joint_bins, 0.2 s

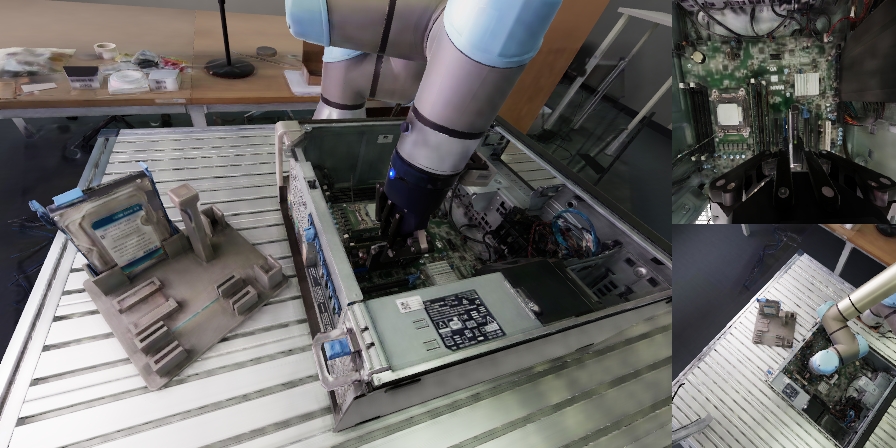R joints 65 -83 123 -130 -93 68, 458 -77 81, -2 -3 -100, 100 -3 -2, 16. Camera 688 -268 414, -64 28 -72, 29 95 12

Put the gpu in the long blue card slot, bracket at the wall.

128 128 128 128 128 128 116
